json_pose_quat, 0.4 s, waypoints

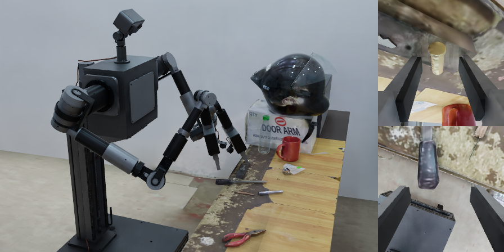R 511 -56 98, 23 9 -97, 37 -93 1, 45. L 571 164 37, 40 23 -89, -51 86 0, 28. Base. Camera 984 -1622 857, -33 88 -34, 93 36 0
{"right": {"position": [0.511, -0.056, 0.098], "rotation": [0.021, -0.975, -0.186, -0.123], "gripper": 0.045}, "left": {"position": [0.571, 0.164, 0.037], "rotation": [0.229, -0.255, 0.937, 0.061], "gripper": 0.028}, "base": [0.000, 0.000, 0.000]}

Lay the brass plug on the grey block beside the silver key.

{"right": {"rotation": [0.020, -0.975, -0.186, -0.123], "gripper": 0.044}, "left": {"position": [0.552, 0.155, 0.084], "rotation": [0.227, -0.256, 0.938, 0.063]}}
